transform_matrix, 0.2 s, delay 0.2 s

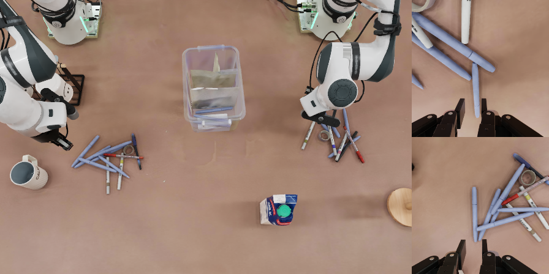R 539 -417 145, -1 2 -100, 57 82 1, 26. L 333 440 57, -44 19 -88, -34 -94 -3, 26. Camera 860 38 1059, -35 -1 -94, 1 100 -2
right matrix: -0.819 0.574 -0.010 0.539 0.574 0.819 0.018 -0.417 0.019 0.009 -1.000 0.145; gripper: 0.026
left matrix: 0.830 -0.340 -0.442 0.333 -0.284 -0.940 0.189 0.440 -0.480 -0.032 -0.877 0.057; gripper: 0.026

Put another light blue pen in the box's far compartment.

right matrix: -0.819 0.574 -0.011 0.538 0.574 0.819 0.018 -0.417 0.019 0.008 -1.000 0.145
left matrix: 0.833 -0.332 -0.442 0.331 -0.290 -0.943 0.161 0.444 -0.471 -0.006 -0.882 0.035
